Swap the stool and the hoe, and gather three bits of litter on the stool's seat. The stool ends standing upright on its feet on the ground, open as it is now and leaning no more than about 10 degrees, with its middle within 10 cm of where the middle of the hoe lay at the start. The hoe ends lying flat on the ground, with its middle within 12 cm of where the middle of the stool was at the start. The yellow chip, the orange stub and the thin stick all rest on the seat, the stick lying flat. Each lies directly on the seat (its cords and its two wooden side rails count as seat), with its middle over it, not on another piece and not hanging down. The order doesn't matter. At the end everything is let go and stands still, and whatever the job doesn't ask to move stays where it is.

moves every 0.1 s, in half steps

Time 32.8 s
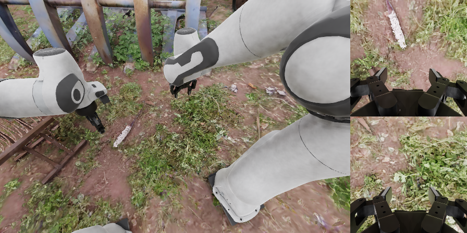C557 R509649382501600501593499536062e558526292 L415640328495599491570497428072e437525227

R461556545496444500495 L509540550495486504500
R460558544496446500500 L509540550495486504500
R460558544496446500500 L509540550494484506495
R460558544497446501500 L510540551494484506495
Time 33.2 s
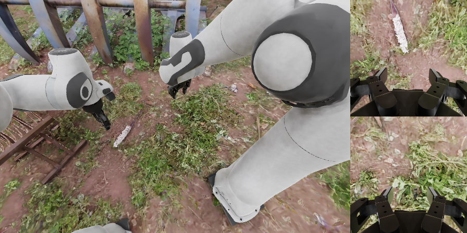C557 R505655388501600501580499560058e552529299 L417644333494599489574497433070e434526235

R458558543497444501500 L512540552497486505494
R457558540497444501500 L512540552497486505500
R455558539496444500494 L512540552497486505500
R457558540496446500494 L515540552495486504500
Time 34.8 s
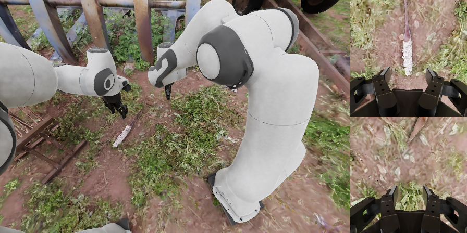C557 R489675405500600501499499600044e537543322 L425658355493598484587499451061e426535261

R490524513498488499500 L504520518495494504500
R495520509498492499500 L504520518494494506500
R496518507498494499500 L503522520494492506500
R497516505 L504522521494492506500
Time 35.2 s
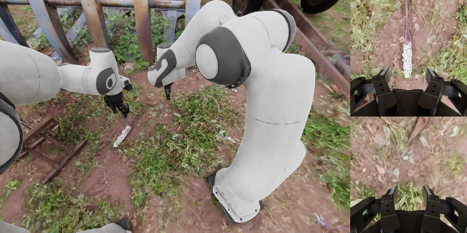C557 R489676406500600500496500600044e536544323 L426659357493598484588499453061e426537263

R497516505 L502520517494494506500
R497516505 L499516511495496504500
R499512506 L496512507495498504500
R500508504 L495510504497498505500
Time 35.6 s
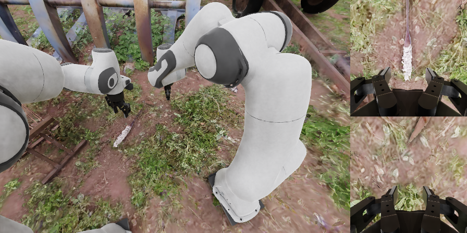C557 R488678406500600500495500600044e536546324 L426660358493598483589499454061e425538265

L496508503497498505500
L497510501497498505500
R499496497 L499508502
R500494496 L499508502
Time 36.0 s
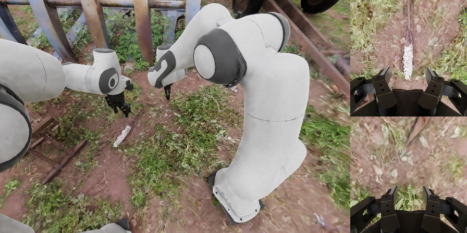C557 R488679407500600500494500600044e536546325 L426661358491598482589500455061e426539266

R502496497 L499506502
R502496497
R502496497
R502496497
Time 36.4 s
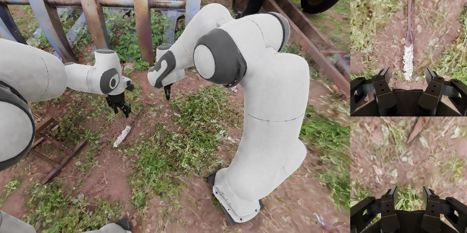C557 R488678407500600500494500600044e536546325 L426662359491598482589500455061e426539267

R502496497
R502496497
R502496497
R502496497
R502496497
R502496497
R502496497
R502496497
R502496497
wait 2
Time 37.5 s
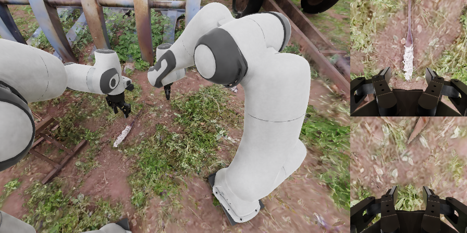C557 R488678407500600500494500600044e536546325 L426662359491598482589500455061e426539267

R502502497
R502502497
hold
hold
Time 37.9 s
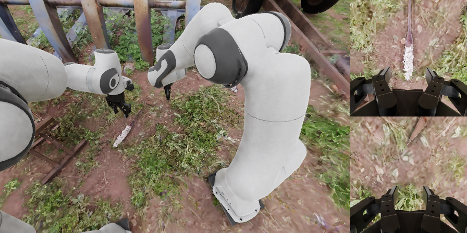C557 R488678406500600499494501600044e536546325 L426662359491598482589500455061e426539267

hold
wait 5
R511514501 L509522512504500497494
R520526502 L517544528509500496494
R526534503 L524568543514500492489
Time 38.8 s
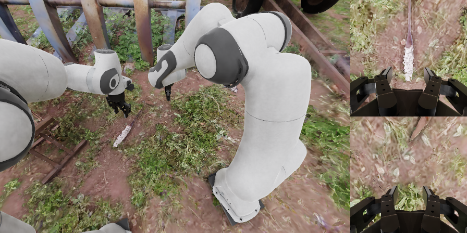C557 R489679406500600499494501600044e536546325 L427663360491598484589500455055e425540268

R528538507 L531590556517498491494
R526540510 L534604562517498489495
R517534511 L526584551514498492500
R511538513 L523584554514498492494
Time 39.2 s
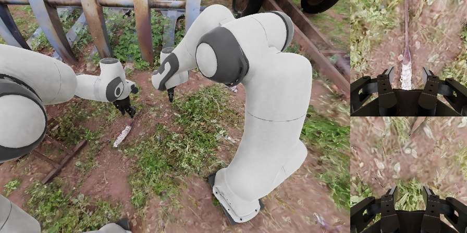C557 R493682405501600499496501600044e537546325 L431674365496599491589499455050e424544273

R508542514 L520582559516498493494
R509548517 L520582566518498492494
R509544517 L517572560515498494500
R506548517 L511572550511498497500
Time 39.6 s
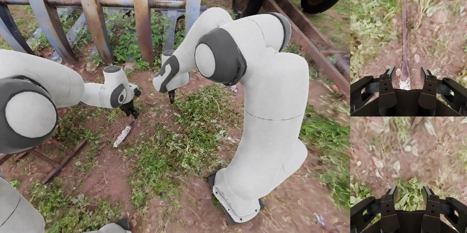C557 R495685405501600499496501600044e537547326 L434683370500600497589499455044e423549278

R504546518 L505568541507498499500
R502546517 L502564538
R500544516 L501560535
R499540518 L499550534
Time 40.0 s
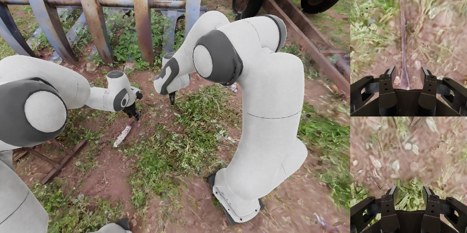C557 R495689404501600499496501600044e536549328 L435690371500600498589499455044e423553282

R499532518 L499544531
R498526520 L497540530
R498522520 L496538528
R498520520 L497538526
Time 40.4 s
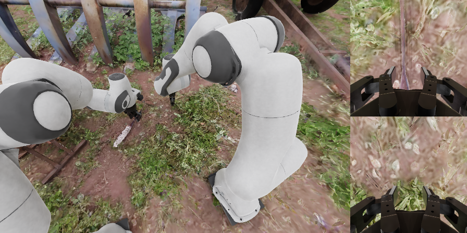C557 R495690404501600499496501600044e536549329 L435693372500600498589499455044e423555284

R498520520 L497540526
R497520519 L497538526
R494516515 L497532526
R492510510 L497528526
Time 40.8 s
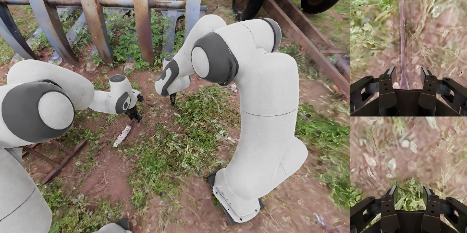C557 R496692406501600500494500600044e536551330 L435695372500600498589499455044e423556285

R493504505 L497522526
R495498502 L497520526
R497494498 L497520526
R500494496 L495520525
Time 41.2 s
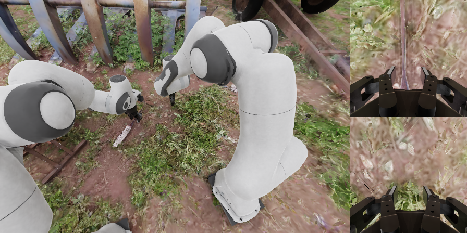C557 R495693407500600500494500600044e535552331 L435696373500600499589500455044e423557286

R501494494 L497520521
R503496495 L498516515
R503496495 L500510509
R503496495 L500502504
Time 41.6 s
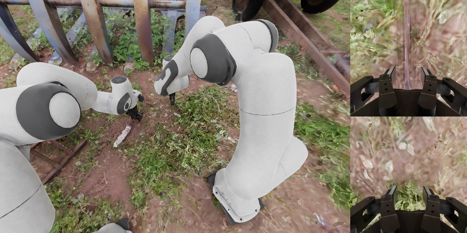C557 R495693407500600500494500600044e535552331 L435699375500600500590500456044e423559287

R501496494 L499496502
R501496494 L500496500
R501496494 L500496500
R501496494 L500496500
R503496495 L500496500
R503496495 L500496500
R503496495 L500496500
R503496495 L500496500
R502496497 L500496500
R502496497
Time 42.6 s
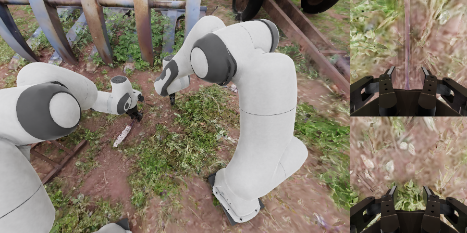C557 R495693407500600500494500600044e535552331 L435698375500600500590500456044e423559287

hold
L500498496
L499500493
L499500493
L499500493
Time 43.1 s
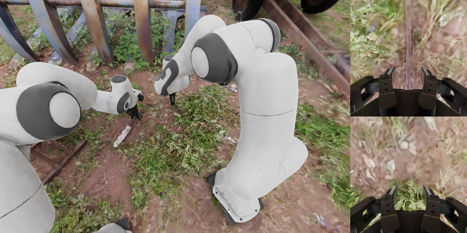C557 R495692407500600500494500600044e536551331 L435698376500600501590501456044e423559287

R499508502 L499500493498500499460
R499512502 L499500493498500499460
R499516502 L499500493498500499460
R497522501 L499500493498500499472
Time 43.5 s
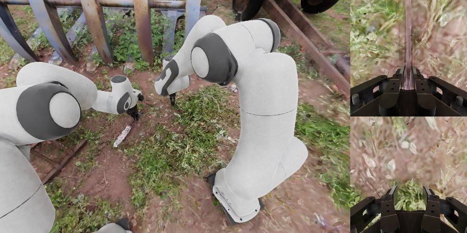C557 R496693406501600499494501600044e536551331 L435698376500600501590501456010e423559287

R496526503 L499500493498500499488
R495528504 L499500493498500499492
R493532508 L499500493498500499492
R492536510 L499500493498500499492
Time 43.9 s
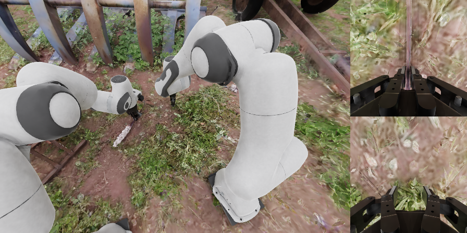C557 R496693405501600499494501600044e536551331 L435698376500600501590501456008e423559287

R491538511 L499500493
R490540513 L499500493
R490542515 L499500493
R489540517 L501500494
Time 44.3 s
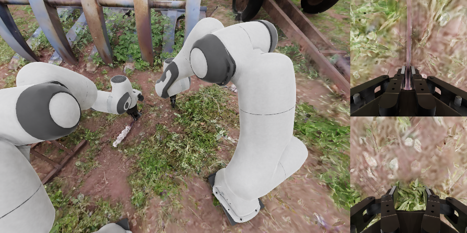C557 R496696404501600498494502600044e535552332 L435698376500600500590501456008e423559287

R489534517 L501500494
R489530519 L500500496
R489524519
R488522521
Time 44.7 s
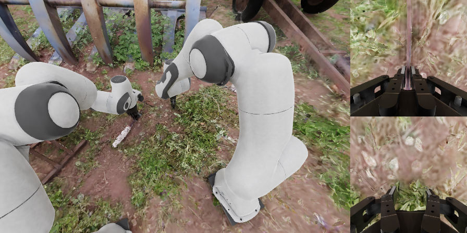C557 R497697404501600498494502600044e535553332 L435698375500600500590500456008e423559287

R487522520503500502460
R487522520503500502460
R488522518503500502460
R492518514502500501474
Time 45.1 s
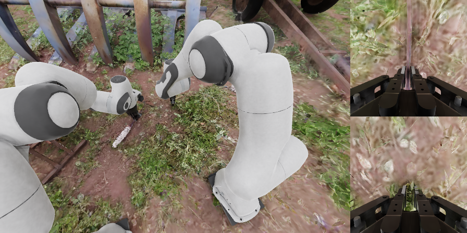C557 R495697407500600500494500600007e535554333 L434698375500600500590500456008e423559287

R496520503500500500489
R501520498e495512509
R501518498
R501518498
R501518498
R501518498
R501518498
R501518498
R501518498
R501518498
R501518498
R501518498
R501518498
R501518498
R501518498
R501518498
R501510498
R501500498
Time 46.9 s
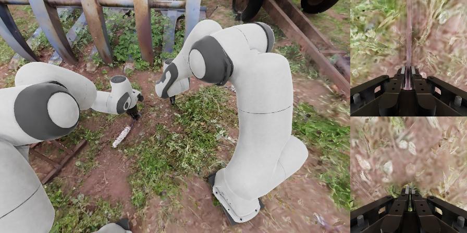C557 R495697407500600500494500600002e535554333 L434698375500600500590500456008e423559287

R497498496498500499536
R496494495498500499536
R496494495498500499536
R498496495498500499522
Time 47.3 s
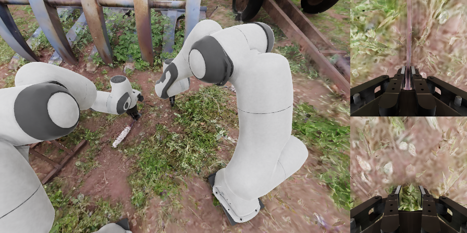C557 R495697407499600500494500600034e535554333 L434698375500600500590500456008e423559287

R500496496498500499509
R502496497
R502496497
R502496497
R502496497
R502496497
R502496497
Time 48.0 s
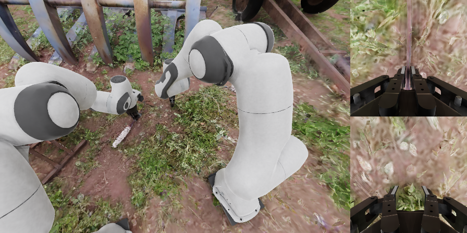C557 R495697406500600500494500600038e535554333 L434698375500600500590500456008e423559287

R501496498
R501494498
R500494500
R500494500
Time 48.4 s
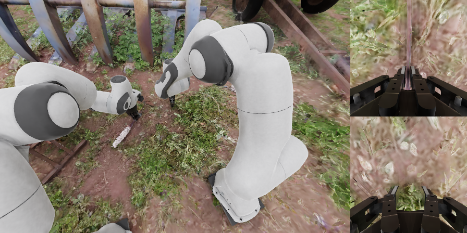C557 R495697406500600500494500600038e535554333 L434698375500600500590500456008e423559287

R501496498
R501496498
R501496498
R501496498
R501496498
R501498498
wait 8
R502506497
R502512497
R501512498
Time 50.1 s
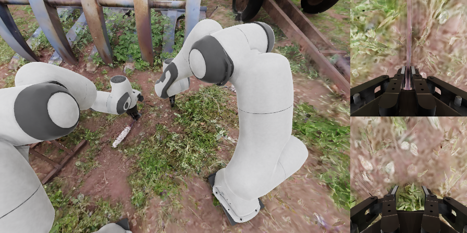C557 R495697406500600499494501600038e535554333 L434698375500600500590500456008e423559287

R500516500
R499520502
R498522503
R497526505
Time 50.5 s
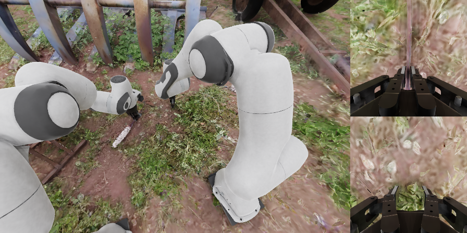C557 R495697405500600498494502600038e535554333 L434698375500600500590500456008e423559287

R496526507
R495528509
R495528509
R496528511
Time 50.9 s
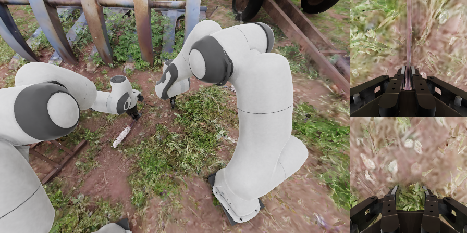C557 R496698404501600498494502600038e535554333 L434698375500600500590500456008e423559287

R496526511
R495524513
R495522513504500500462
R495522513504500500462
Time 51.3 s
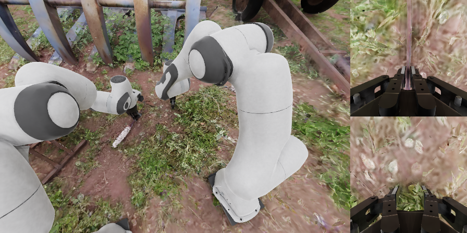C557 R496699404501600498494502600029e535554333 L435698375500600500590500456008e423559287

R495522513504500500464
R496520511504500500479
R496520511504500500482
R496520511503500499482
R500500500500500500482
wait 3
R500474500 L502472501
R500448500 L500444500
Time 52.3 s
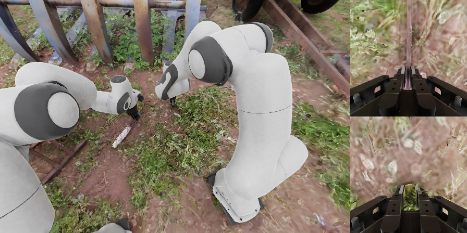C557 R495699405500600499494501600018e535554333 L435698375500600500590500456008e423558287

R502406501 L495406484500502500492
R505368498 L487370465499506502492
R511354497 L477378439499518502492
R517356494 L467398411499530502492
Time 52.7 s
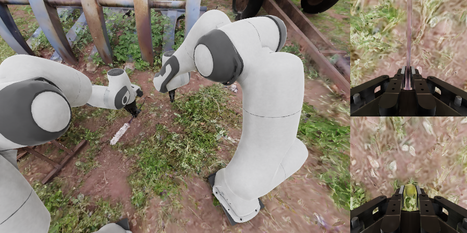C557 R494684407500600499494501600018e538548328 L435686374500600500588500453008e424552282

R525374489 L464430396499534502492
R530398487498512499490 L462458383500536500492
R532414488498520499490 L463474381500536500492
R532422488498528499490 L464480384503536499492
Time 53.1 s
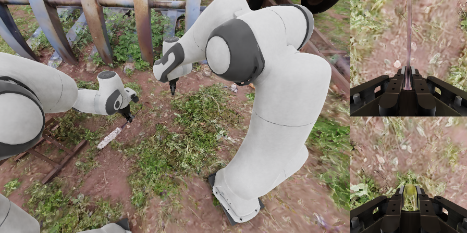C557 R497669408500600500500500600018e542541321 L431682360500600499579499438008e422544272

R523444488498522499490 L473480412503528499492
R523442488498524499490 L472476414504528500492
R525438489497526501490 L472474411504530500492
R528428490497530501490 L470474401503534502492
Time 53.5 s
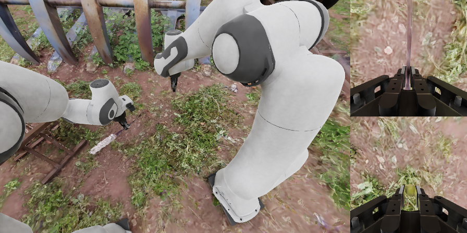C557 R499662408500600500512500599018e544538317 L427682349501600498569498428008e421539266

R524440490497522501490 L474474419503526502492
R525434491498524499490 L471474416503528502492
R525432491498526499490 L472474411505530503492
R529428493498530499490 L467476402505534503492
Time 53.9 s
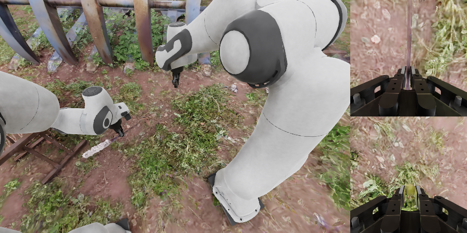C557 R503655409500600500524500597018e547535314 L424682338501600498559498419008e422535260

R523440492497524501490 L472476418505526503492
R523436495497524501490 L470476415505528503492
R524432497497526501490 L470476410505530503492
R526426498498530499490 L466478401504534505492
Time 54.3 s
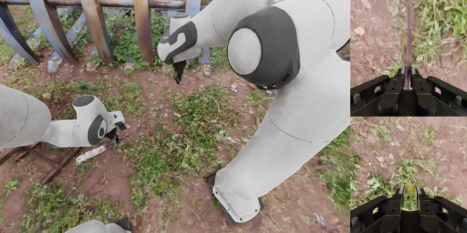C557 R506647409500600500536500593018e549533310 L421682327502600498547497412008e424532253

R519438499497524501490 L471478420504526505492
R521434500497524501490 L470478415504528505492
R523432499498526499490 L469478412504530505492
R527426501498530499490 L465480403504536505492
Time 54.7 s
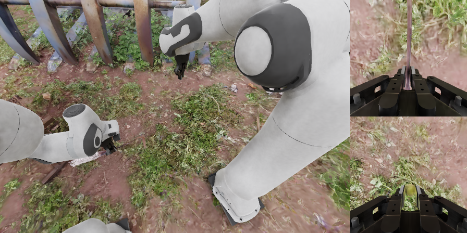C557 R509640410500600500548500588018e551532307 L418681316503600498535497406008e426529247

R532414504498536499490 L462492395505536507492
R537406504498538499490 L460504395505536507492
R532416504498532499490 L466506413505530507492
R530420503500530500490 L472520439503520506492
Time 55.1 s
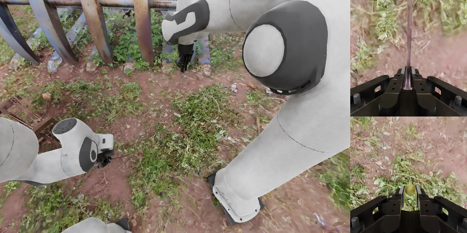C557 R513629412500600500562500578018e553530304 L415683303502600499520498402008e429528242

R529430502498528499490 L479526463503512506492
R528438499498526499490 L485530482503508504492
R525446500498522499490 L490534490
R522454498498518499490 L494534494
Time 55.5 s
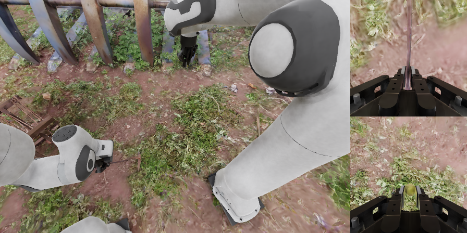C557 R515622413499600501572500570018e555529302 L413687300500600500516500401008e426528244

R516466495498510499490 L496534495
R513476493498506499490 L497530501
R510482494 L500526504
R510484494 L502524508
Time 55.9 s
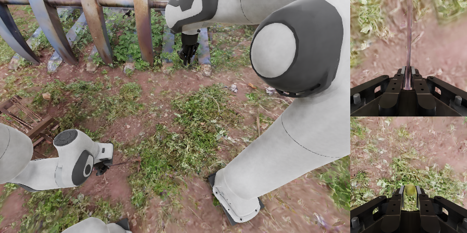C557 R516620413499600501573500568018e555529302 L412691298501600499516499401008e421530248

R510484494 L503522511
R510484494 L501520510
R508484493 L501516510
R505488496 L500510509
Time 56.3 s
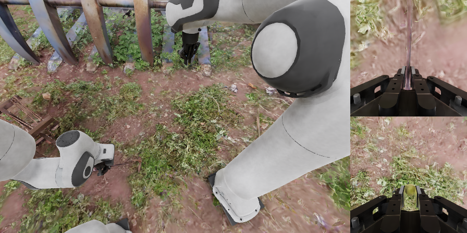C557 R517618413499600500574501567018e555529301 L413693298501600499516499401008e420532251

R502492497 L501506507
L501502507
L501502507
L501500507
